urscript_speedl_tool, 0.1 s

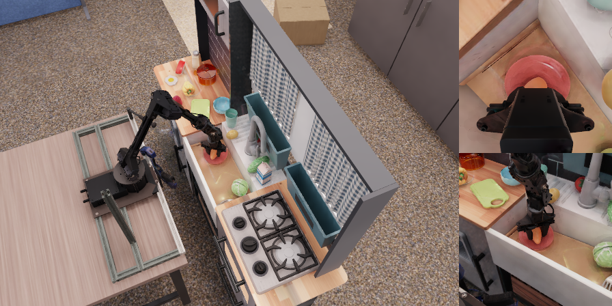R -66 1270 835, 2 100 7, 96 -1 -26, 29. Camera 1214, 0 84 55, 100 1 0

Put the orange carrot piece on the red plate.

speedl(in_tool([0.004, 0.000, -0.005, 0.00, 0.00, 0.00]), a=5)
rq_move(151)
